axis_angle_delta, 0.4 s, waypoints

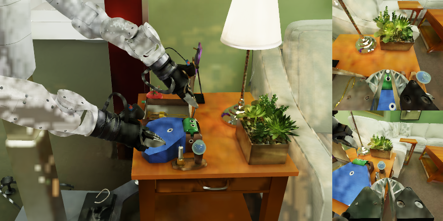R 488 -205 140, 81 31 -50, 36 -93 -1, 7. L 600 15 157, 62 4 -78, 8 -100 1, 11. Camera 527 -976 681, -2 87 -49, 100 3 0

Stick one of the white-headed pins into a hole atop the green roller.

right position: 0.0 0.0 0.0; rotation: 0.71 -0.70 -0.02 0.1; gripper: 0.7
left position: 0.2 0.0 -0.3; rotation: 0.75 0.54 0.37 0.7; gripper: 0.0
